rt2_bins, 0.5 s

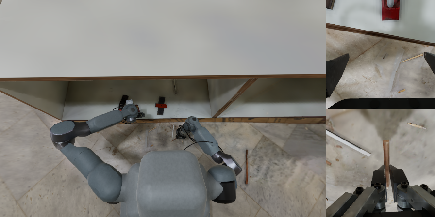R 297 -109 59, -18 29 -94, -86 -51 0, 7. L 436 209 209, 17 3 -98, 20 -98 0, 100. Camera 66 21 1428, 34 -2 -94, -3 -100 1

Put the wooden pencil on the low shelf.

0 193 126 179 128 128 128 255 128 128 128 128 128 128 0
